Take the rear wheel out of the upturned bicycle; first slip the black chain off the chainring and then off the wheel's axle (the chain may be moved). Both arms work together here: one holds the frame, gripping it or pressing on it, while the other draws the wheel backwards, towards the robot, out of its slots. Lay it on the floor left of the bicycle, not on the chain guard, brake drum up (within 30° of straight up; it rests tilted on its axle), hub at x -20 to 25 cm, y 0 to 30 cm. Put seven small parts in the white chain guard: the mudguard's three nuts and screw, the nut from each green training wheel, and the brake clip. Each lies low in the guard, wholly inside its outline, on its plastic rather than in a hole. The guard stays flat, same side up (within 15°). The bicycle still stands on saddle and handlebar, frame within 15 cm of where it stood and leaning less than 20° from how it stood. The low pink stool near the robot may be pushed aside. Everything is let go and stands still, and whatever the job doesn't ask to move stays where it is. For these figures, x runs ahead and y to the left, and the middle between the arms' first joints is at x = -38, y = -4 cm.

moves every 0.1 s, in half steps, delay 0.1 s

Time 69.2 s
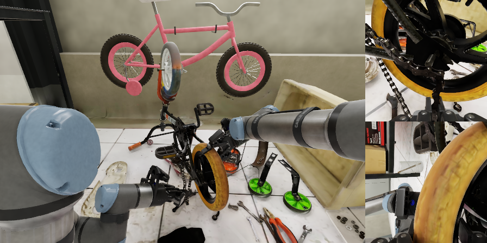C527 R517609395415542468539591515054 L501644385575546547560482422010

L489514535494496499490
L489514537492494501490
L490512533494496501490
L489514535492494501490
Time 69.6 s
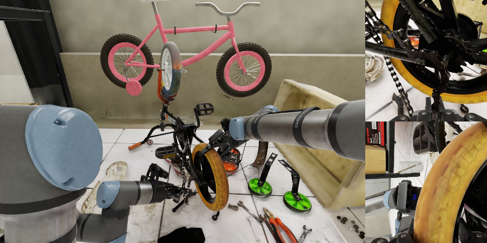C527 R517609395415542468539591515054 L500645389574547547561480424010

L487516539492494501490
L490514533494496499490
L487514537494496499490
L487516539494496499490
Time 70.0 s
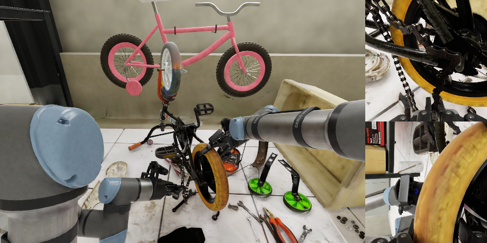C527 R517609395415542468539591515054 L498647393574549547563478425010

L488514533494496499490
L491510525496496499529
L492508517496496499529
L495504509498498502529
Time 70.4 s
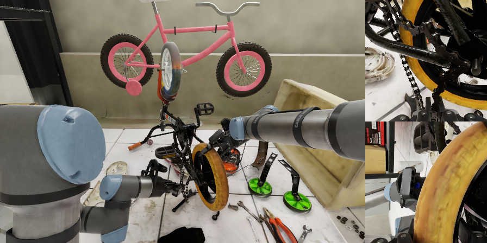C527 R517609395415542468539591515054 L498648396573549547563476426011

L495504507498498502529
L497502504500500500521
L500500502500500500506
hold
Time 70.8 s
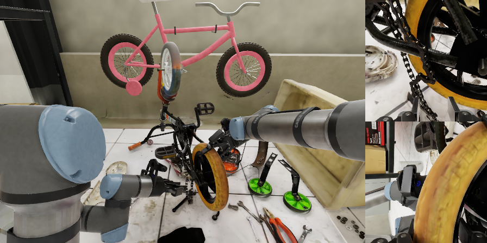C527 R517609395415542468540591515054 L497649397573550547564475427040

hold
hold
hold
hold
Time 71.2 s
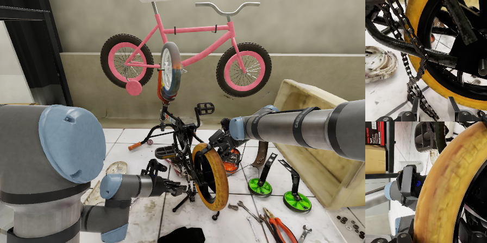C527 R517609395415542468540591515054 L497649397573550547564476427040

hold
hold
L483488490
L468478480
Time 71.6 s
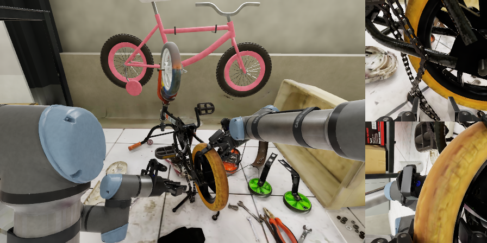C527 R517609395415542468540591515054 L497649397573550547564475427040

L459464472496496497500
L456452470495494493500
L472440482486486482500
L491430495479478473500
